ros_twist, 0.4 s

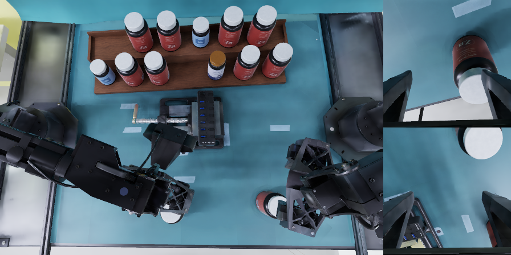R -147 -174 207, -1 1 -100, -96 29 1, 65. L -153 93 152, 1 3 -100, -34 -94 -3, 66. Camera -133 4 676, 22 3 -97, -1 -100 -3

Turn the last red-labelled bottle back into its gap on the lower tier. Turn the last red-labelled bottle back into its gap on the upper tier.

right_twist: {linear: {x: -0.072, y: -0.011, z: -0.056}, angular: {x: -0.01, y: 0.00, z: 0.23}}
right_gripper: {position: 0.066}
left_twist: {linear: {x: -0.066, y: -0.023, z: -0.015}, angular: {x: -0.01, y: 0.00, z: 0.23}}
left_gripper: {position: 0.066}
